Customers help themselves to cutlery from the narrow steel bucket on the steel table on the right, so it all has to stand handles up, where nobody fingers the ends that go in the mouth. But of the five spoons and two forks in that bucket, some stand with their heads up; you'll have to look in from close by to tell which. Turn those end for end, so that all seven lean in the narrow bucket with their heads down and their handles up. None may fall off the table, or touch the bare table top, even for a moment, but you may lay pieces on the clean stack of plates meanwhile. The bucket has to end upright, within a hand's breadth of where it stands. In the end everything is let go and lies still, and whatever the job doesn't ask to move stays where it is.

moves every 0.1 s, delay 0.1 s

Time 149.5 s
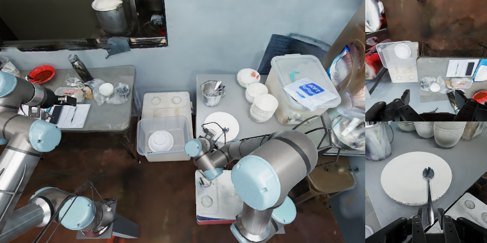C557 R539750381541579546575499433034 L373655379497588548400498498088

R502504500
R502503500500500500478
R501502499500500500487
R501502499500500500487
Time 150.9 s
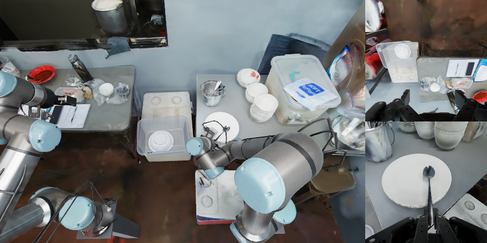C557 R540746382540580545576499435013 L373655379497588548400498498088

R508415547485475509490
R510410555483470510490
R512408560480466510490
R513407563478464510490
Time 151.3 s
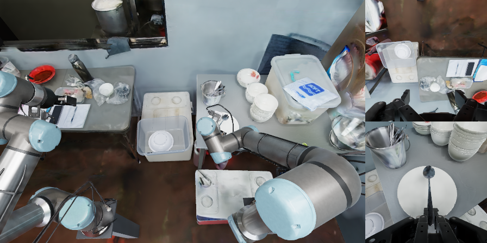C557 R542725394524588540588498453013 L373655379497588548400498498088

R515412569474460509490
R517417573471456507490
R518430576468452504490
R519443577466450502490
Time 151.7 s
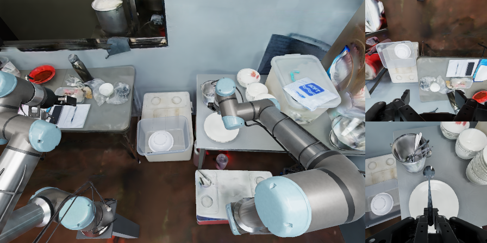C557 R546707409508596527598497481013 L373655379497588548400498498088

R519455577465449498490
R520464577464448494490
R520470576465448490490
R520474576466447486490
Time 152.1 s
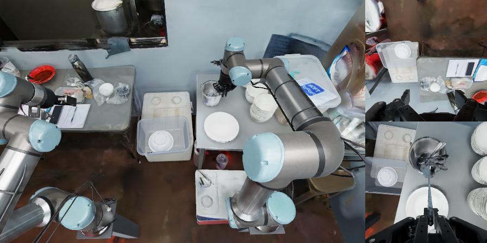C557 R551694430504600497596498529013 L373655379497588548400498498088

R519478571470451484490
R517480565473454482490
R513485551480464485490
R510488538485472487490
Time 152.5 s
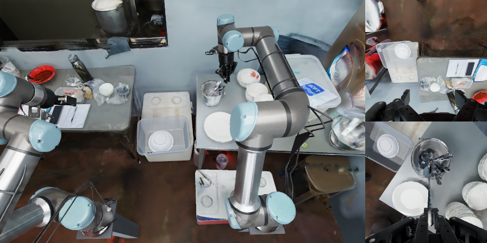C557 R557689448522595477576499565013 L373655379497588548400498498088

R506493524490482492490
R503495513494489495490
R501497507497494497490
R500498503499497498490
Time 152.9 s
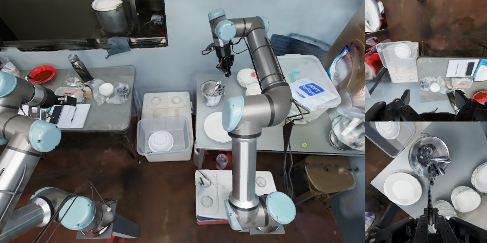C557 R558687453531591473566500575013 L373655379497588548400498498088

hold
hold
hold
hold
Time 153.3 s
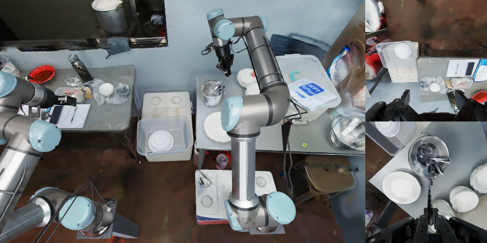C557 R559687454532591473565499576013 L373655379497588548400498498088

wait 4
R498507501499501499490
R495514503498502498490
R490530508497502497490
R485543512497502497490
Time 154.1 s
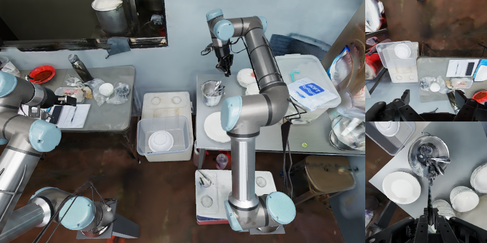C557 R558689454533590472565499576013 L373655379497588548400498498088

R482553515497501497490
R479560517
R479561518
R480559517
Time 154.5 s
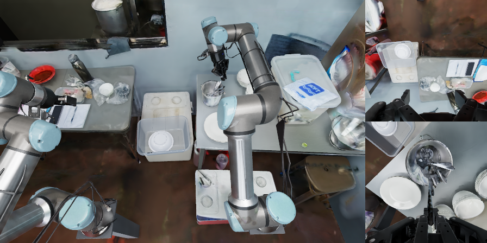C557 R554699457535589470566500575013 L373655379497588548400498498088

R482554515
R484549513
R486541511
R488535509
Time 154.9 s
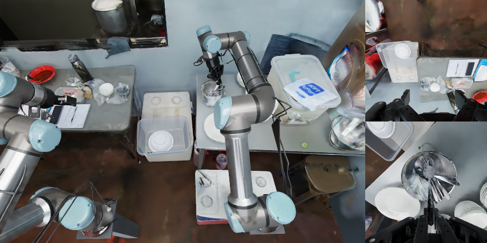C557 R550712461535589470566500575013 L373655379497588548400498498088

R492530506502500503490
R496527503504500505490
R504524496507500509490
R511519491511500513490
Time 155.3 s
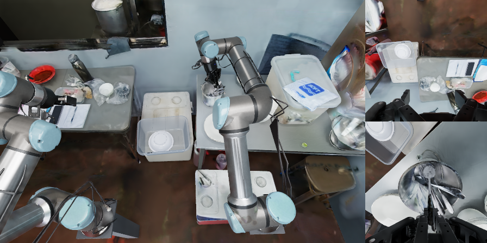C557 R548720463534589471566500575013 L373655379497588548400498498088

R514515490511500514490
R514512489511500513490
R511508491508500510521
R508505494506500506521
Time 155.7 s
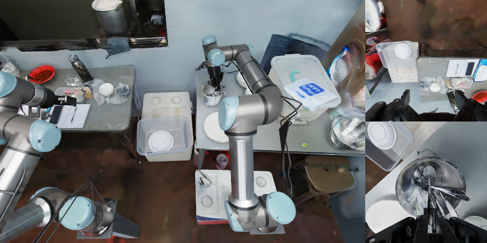C557 R550725460523595480566500575013 L373655379497588548400498498088

R505502496503500504521
R503501498502500502521
R502499500501500501515
R502499500
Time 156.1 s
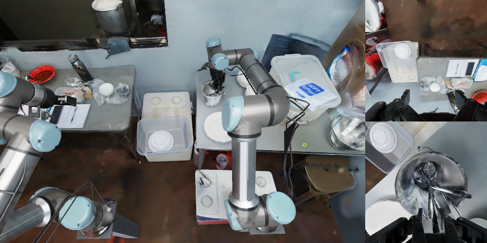C557 R551726459521596482566500575033 L373655379497588548400498498088

hold
hold
hold
hold
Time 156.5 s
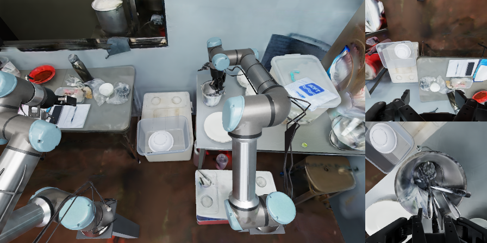C557 R552726459520596483566500575034 L373655379497588548400498498088

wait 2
R498493501
R498486502
R496466503
R494447505501500501500
R498448503504500505520
R503453500507500509520
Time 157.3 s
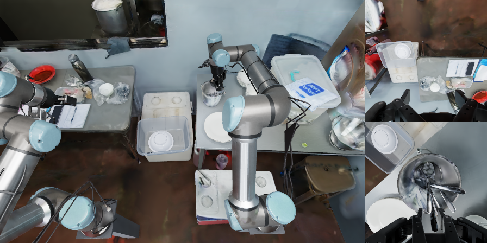C557 R551719460520596483566500575034 L373655379497588548400498498088

R509464497510500512537
R514474496511500514537
R514482495511500514538
R514486495511500513530
